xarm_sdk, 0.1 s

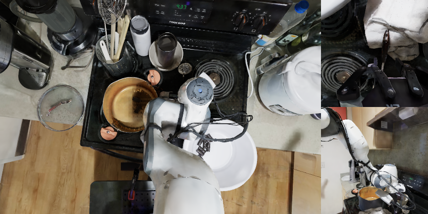R 568 -145 65, 11 -3 -99, 11 99 -2, 44. Camera 446 -33 861, 11 -1 -99, -3 -100 1
arm.set_servo_cartesian([568.3, -144.7, 65.1, -179.1, 6.2, 173.7])
arm.set_gripper_position(448)

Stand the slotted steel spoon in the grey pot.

arm.set_servo_cartesian([573.0, -145.0, 59.8, -179.8, 7.6, 173.1])
arm.set_gripper_position(447)
